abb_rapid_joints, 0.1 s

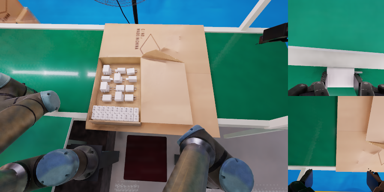R joints 45 -128 110 -96 -70 -40, 378 -362 427, 51 -1 -86, 0 100 -1, 87. L joints 107 -97 144 -138 -91 15, 261 520 29, 0 0 -100, -4 100 0, 44. Camera 70 -8 750, 36 4 -93, 5 -100 -2
T_ROB_R: MoveAbsJ [45.1,-127.5,110.1,-96.3,-69.7,-40.4], vmax, fine, tool0;
T_ROB_R: g_MoveTo 87.0;
T_ROB_L: MoveAbsJ [106.6,-97.0,144.5,-137.8,-90.5,14.8], vmax, fine, tool0;
T_ROB_L: g_MoveTo 44.2;

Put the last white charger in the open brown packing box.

T_ROB_R: g_MoveTo 87.6;
T_ROB_L: MoveAbsJ [104.1,-104.3,141.9,-127.9,-90.5,15.9], vmax, fine, tool0;
T_ROB_L: g_MoveTo 4.0;
